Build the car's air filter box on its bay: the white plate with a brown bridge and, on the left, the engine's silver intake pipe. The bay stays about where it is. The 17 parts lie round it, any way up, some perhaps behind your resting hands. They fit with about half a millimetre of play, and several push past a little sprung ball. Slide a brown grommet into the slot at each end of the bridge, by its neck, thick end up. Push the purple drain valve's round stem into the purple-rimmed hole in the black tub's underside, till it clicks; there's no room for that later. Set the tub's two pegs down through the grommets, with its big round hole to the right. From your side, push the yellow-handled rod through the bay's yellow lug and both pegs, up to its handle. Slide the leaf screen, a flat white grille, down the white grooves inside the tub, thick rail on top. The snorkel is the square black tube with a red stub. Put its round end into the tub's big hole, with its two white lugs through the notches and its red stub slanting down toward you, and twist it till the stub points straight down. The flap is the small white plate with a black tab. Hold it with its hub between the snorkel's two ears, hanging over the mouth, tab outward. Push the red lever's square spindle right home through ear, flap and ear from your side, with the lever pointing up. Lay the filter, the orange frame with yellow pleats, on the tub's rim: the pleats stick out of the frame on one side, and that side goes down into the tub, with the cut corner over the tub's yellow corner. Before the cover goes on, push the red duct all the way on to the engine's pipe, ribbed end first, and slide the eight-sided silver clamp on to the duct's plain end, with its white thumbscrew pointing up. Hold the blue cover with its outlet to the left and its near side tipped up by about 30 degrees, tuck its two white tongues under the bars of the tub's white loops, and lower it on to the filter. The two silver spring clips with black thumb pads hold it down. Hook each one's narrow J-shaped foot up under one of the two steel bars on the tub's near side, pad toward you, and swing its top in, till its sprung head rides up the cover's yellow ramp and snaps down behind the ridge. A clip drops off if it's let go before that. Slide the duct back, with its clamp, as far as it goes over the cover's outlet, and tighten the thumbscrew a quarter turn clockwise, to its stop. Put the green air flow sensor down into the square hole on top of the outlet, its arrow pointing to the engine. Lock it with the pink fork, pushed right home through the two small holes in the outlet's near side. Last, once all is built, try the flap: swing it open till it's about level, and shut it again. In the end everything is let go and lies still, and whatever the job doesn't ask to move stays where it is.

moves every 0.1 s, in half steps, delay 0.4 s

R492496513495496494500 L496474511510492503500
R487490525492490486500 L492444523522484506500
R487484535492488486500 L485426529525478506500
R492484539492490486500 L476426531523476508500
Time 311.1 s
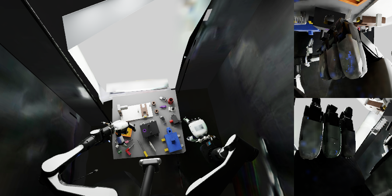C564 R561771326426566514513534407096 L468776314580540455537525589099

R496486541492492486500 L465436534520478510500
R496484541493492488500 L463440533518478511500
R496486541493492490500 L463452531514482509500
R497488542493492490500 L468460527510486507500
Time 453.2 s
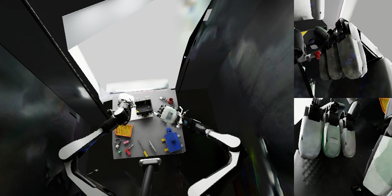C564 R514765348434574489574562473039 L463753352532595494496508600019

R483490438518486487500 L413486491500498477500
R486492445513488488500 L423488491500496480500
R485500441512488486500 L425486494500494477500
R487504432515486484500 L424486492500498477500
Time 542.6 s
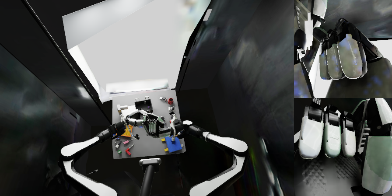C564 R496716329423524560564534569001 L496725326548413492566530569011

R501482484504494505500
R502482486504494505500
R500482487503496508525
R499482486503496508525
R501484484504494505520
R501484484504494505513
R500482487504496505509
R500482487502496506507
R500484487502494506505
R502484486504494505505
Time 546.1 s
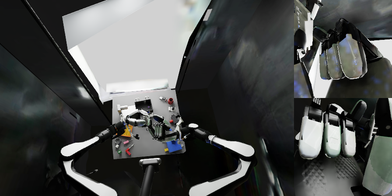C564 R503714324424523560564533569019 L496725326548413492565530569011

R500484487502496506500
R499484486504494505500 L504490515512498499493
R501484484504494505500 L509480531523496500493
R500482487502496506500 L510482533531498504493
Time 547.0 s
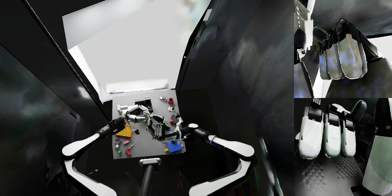C564 R503714324424524560564533569019 L497723330552418477564519575011

R500484487502496506500 L508508507532502513493
R502484486504496505500 L508508507531502514493
R502484486504496505500 L507512510532500516493
R500484487504496505500 L507512510534500515493
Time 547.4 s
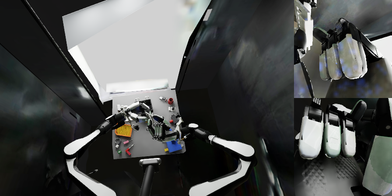C564 R503714324423524560564534569019 L498724330558429460564509577011

R506486488489496508500 L506514511532502513493
R510488487471496512500 L506516511531502514493
R512486486467496513500 L505516514531502514493
R512484486470496513500 L504514515531502514493
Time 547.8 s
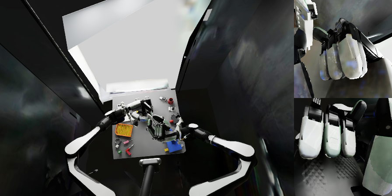C564 R503714324424524560565533569019 L500727331564449443564496576011

R510486487470498513500 L502516516532502516493
R510486487468498514500 L502518516532502516493
R509488488468498514500 L502518519531502514493
R510488490471498515500 L502518519531502514493
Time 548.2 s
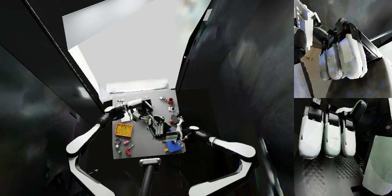C564 R505715324422534553563551559019 L501731333568470433567487573011

R508490491471498515500 L500520520530504517493
R507490492469500516500 L500520520530504517493
R507492492469500516500 L501520524532504516493
R505492494469500516500 L501520524529504515493
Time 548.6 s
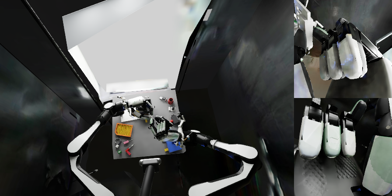C564 R506716324421541546560565546019 L501735335569491428570479569011

R505494496470500513500 L499520526529504515493
R505496496470500513500 L498520527530504517493
R506498498471502515500 L496520528530504517493
R504498499471502515500 L496520528529506518493
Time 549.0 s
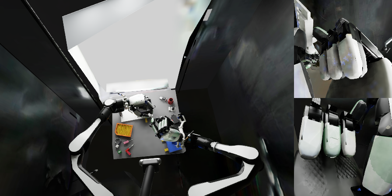C564 R507718324419546536556578527019 L500740339566515426574474561011

R503500500471502515540 L496522528529506518493
R504500502471502515540 L497522530529506518493
R504500502469502516540 L497520530528506517493
R502500503472504516532 L496520531527508519493
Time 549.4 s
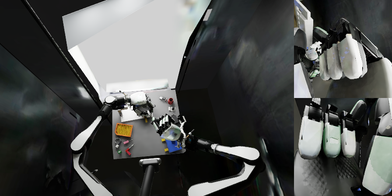C564 R508722325416549524551586503019 L499745345559542431581472552011

R501496504473504518522 L494520532527508519493
R499492506473502518514 L494520532527508519493
R496494505473502518509 L494518532527508519493
R495498504472502516506 L493518533527508519493
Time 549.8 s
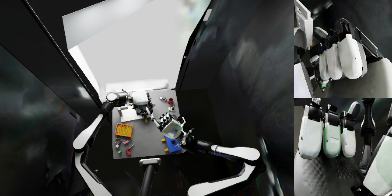C564 R509725327413547514544588481059 L497750350548563439587474542011

R498502507472502516505 L493518533526510521493
R500502510472504516505 L491518532526510521493
R500502513472504516505 L494516532526510521493
R500502513472504516500 L494516532524512522493
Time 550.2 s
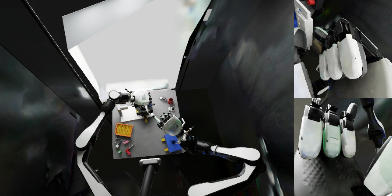C564 R509729329409542505536584459068 L495755357535580451593479532011

R500502513472504516500 L502516539519508518493
R500502513474504515500 L510516543516504515493
R500502513474502515500 L511510527509502508493
R500502513472502516500 L509506508
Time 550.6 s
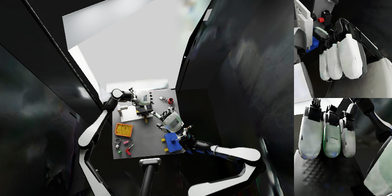C564 R509733330406535498529576442069 L492758362520591463597488523011

R501502514474504515500 L504502502
R499500516474504515500
R498500514474502515500
R498500514474502515500
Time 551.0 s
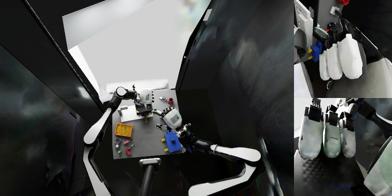C564 R509737333403524492522560423069 L493761368510595471598495518011

R499502516474504515500
R499500516474504515500
R499500516474504515500
R499500516474502515500
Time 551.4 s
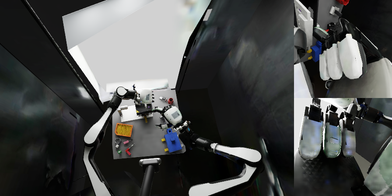C564 R509741335402514488516541410069 L493761368510595471598495519011

R499500516474502515500
R499500516474504515500
R499498516474504515500
R498498514474502515500
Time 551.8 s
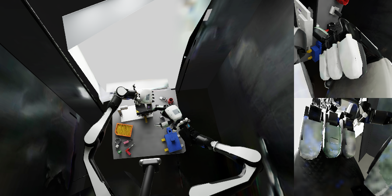C564 R509743337401503488512523403069 L493761368511595471598495519011

R498498514474502515500
R499500516472502513500
R499498516472502513500
R498498517475502514500
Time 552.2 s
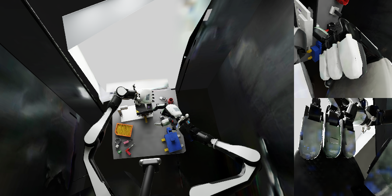C564 R509746339401490491509498400069 L493761368511595471598495519011

R498498514475504514500
R497500512474502512500
R497498512472502513500
R498498514474502512500
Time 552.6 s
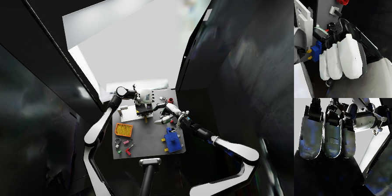C564 R510748341402479496510475404069 L493761368511595471598495519011

R498500514474502512500
R497500512474500512500
R497498510489498506500
R496494505
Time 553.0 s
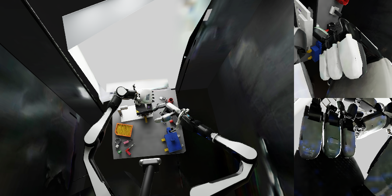C564 R509749342404471503511456411069 L493761368511595471598495519011

R496488505508498504500
R497488502508498504500
R497488502510496503500
R497488502508496501500
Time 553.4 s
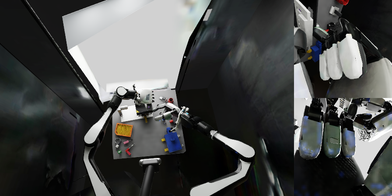C564 R510751343406467510512441420069 L493761368511595471598495519011

R497488502507496502500
R497488502507498502500
R495484504506498505500
R494486502508498504500
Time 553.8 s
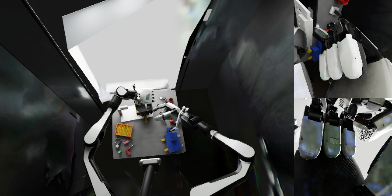C564 R510751343406467510512442419069 L493761368511595471598495519011

R496486501508496504500
R496486501508498504500
R496488501508496501500
R496486501507498502500
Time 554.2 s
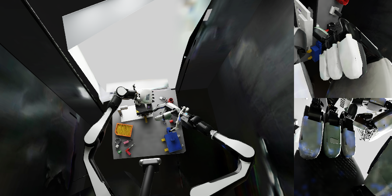C564 R510751343406467510511441420069 L493761368511595471598495519011

R496486501507498502500
R496486501507498502500
R498496501492498506500
R496502501479506506500
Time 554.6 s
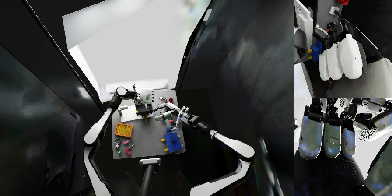C564 R510751344406467510512442419069 L493761368511595471598495519011

R496500501485500504500
R497492502499494508500
R496484511489498518500
R497486520472504523500
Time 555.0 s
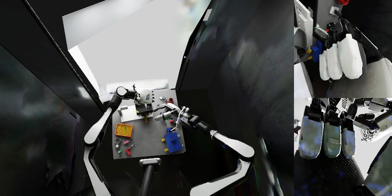C564 R510753344406468514510437423069 L493761368511595471598495519011

R497490520464506525500
R497494520463506521500
R496500515468504514500
R498504511472502509500
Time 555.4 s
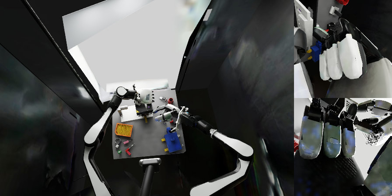C564 R510754343406468514513431429069 L493761368511595471598495519011

R498504511472502509500
R498506511473502508500
R497506512472504509500
R496506511472502509500
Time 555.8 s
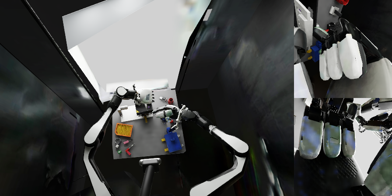C564 R510754345412462527521416450069 L493761368511595471598495519011

R497504510472502509500
R498504511470502507500
R498506511470502507500
R496506511472502509500
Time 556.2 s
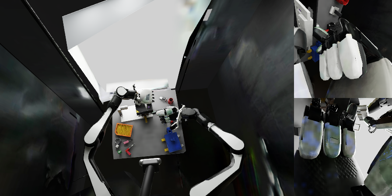C564 R510755346414464537526408471069 L493761368511595471598495519011

R494506509470502507500
R496506508470500507500
R497506510470500507500
R497508510470502507500
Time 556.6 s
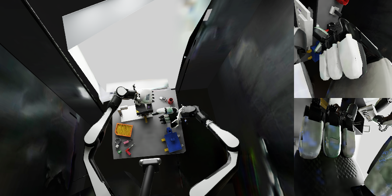C564 R510757347417470547532405496069 L493761368511595471598495519011

R494506509470502507500
R496506508470500507500
R496502508485500504500
R495498506
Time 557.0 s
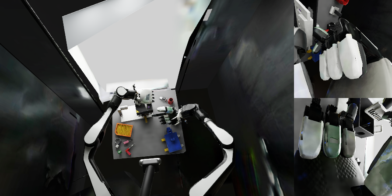C564 R511758348419478554537409519069 L493761368511595471598495519011

R495496506506502501500
R498496507507502500500
R498496507507502500500
R498496507
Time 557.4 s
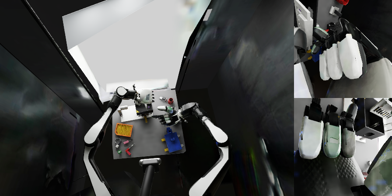C564 R511759348419484557540415533069 L493761368511595471598495519011

R498498507
R498498507
R498498507
R499498508
R499496508
R498496507
R498498507
R498498507
R498498507
R499496508
R499496508
R498498504
R498498504
R498498504
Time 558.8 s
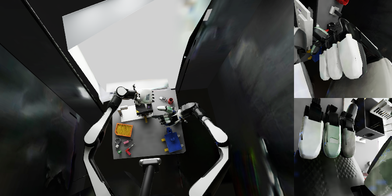C564 R510759348419484557540414533069 L493761368511595471598495519011

R499498506
R499498506
R498498504
R499498506
R499498506
R498498504 L502508496496500501493
R498498504 L504514495493502500493
R498498504 L505510496494502502493
R499498506 L503512498
R499498506 L504514499
R500496503 L500516500
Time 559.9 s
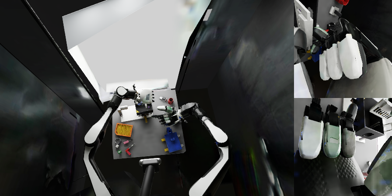C564 R510759349419483557540414532069 L493762368511594469598495518011

L500518500
R500498503 L498508501
L501500502
hold
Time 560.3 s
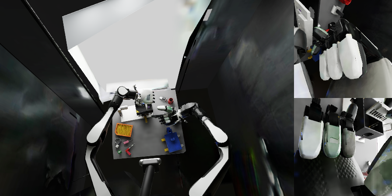C564 R510759349420483557540414532069 L494764368510594468598496518011

hold
hold
hold
hold
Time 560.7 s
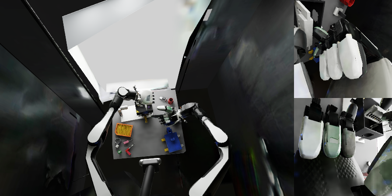C564 R510759349420483557540414532069 L493766368509594467598497518011

hold
hold
hold
L500496500
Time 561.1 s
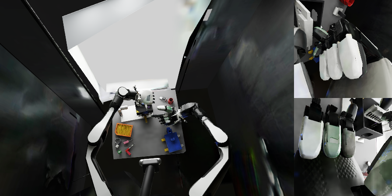C564 R510759349420483557541414531069 L494765368509594467598497518011

L503492500497500500493
L503494500
hold
L500502497
L498506497
L498504497
L497504500
hold
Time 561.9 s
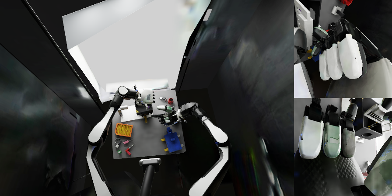C564 R510759349420482557541414531069 L494764368510594466598496518011

hold
hold
hold
L499504498
L498506497
L500504497
hold
L503498500
L503496500
hold
hold
hold
hold
L500502497
L500504497
hold
hold
L503498500
L503496500
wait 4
L500506500
L502512499498502501493
L502512499
L502514499
L503512500
L501512502
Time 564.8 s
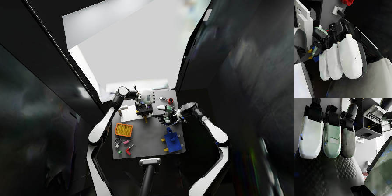C564 R510759349420483557541414531069 L494765368509594466598497518011

L501506502
L502500503
L502498503
L503498500
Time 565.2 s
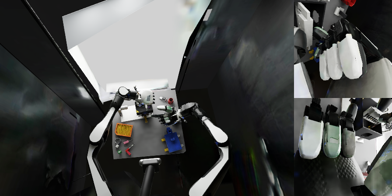C564 R510759349420483557541414531069 L494768368509593466598497517011

hold
hold
L500510500501500502508
L500518500
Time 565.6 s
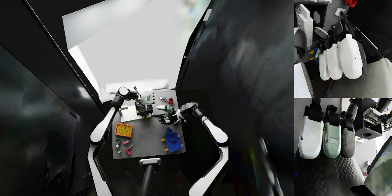C564 R510759349420483557541414531069 L494768368509593465598497517011

L500514500
L498514501
L500514500
L500516500
L502516499
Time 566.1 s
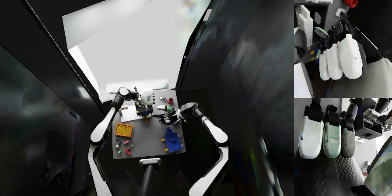C564 R510759349420482557541414531069 L494769368508594466599498517011

L501514502
L501506502
L501500502
L501498502
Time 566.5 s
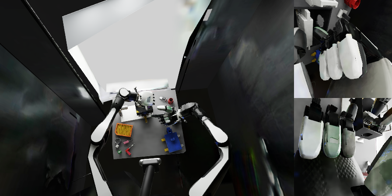C564 R510759349420482557541414531069 L494772368508594466599498517011

hold
hold
hold
L500500500502500499521
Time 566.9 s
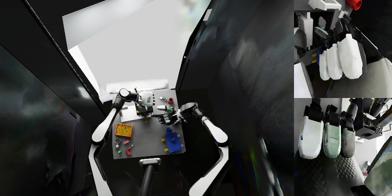C564 R510759349420482557541414531069 L494773368508594466599498517011

L500500500502500499521
L498500501500500500513
L501500502500500500509
L500500500500500500507
L498500501500500500505
L498500501500500500505
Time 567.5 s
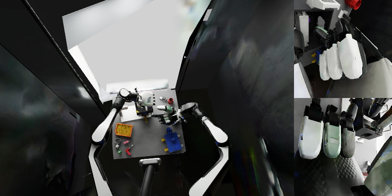C564 R510759349420482557541414531069 L494773368508594466599497517018

hold
L499482506
L497462512
L499450518
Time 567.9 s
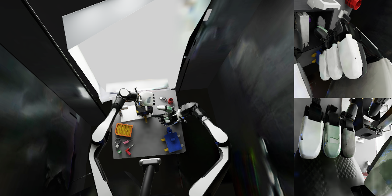C564 R510759349420482557541414531069 L494773368508594466599497517022

L499450518
L497476510
L497496502
L499504498
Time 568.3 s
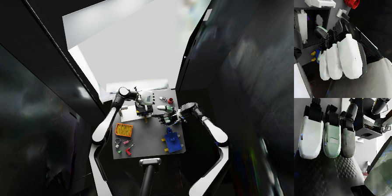C564 R510759349420482557541414531069 L493768370509593466599497517022

L499504498
hold
hold
R513496518494504502500 L488492501507494490500
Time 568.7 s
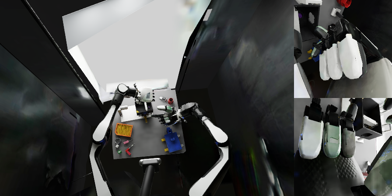C564 R510759349420482557541414531069 L493764371509594466599497517022

R527492532488508504500 L478484501516488478500
R532492536482516506500 L469480496515482474500
R529496528475520507500 L452480496515476476500
R526500518473520508500 L450482493512472479500
R522498516473520508500 L453482488507470480500
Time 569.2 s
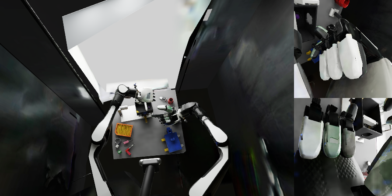C564 R512757352421483559542416533069 L495762371517594471598488518022

R523500518473522508468 L452484483505468484500
R524500519473522508468 L448484481505466486500
R524502519473522508478 L446486478502464489500
R522502519473522508492 L443488475497464490500
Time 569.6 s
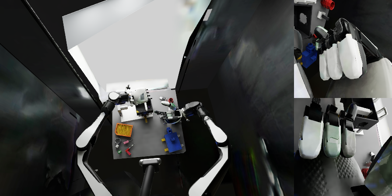C564 R517757357431492572552424540069 L489758371536592484590471532022

R522502519473522508500 L441490475495464494500
R523502518473520508500 L441490475494464495500
R523504518473520508500 L442486476493462498500
R523504518473522508500 L443482475490462497500
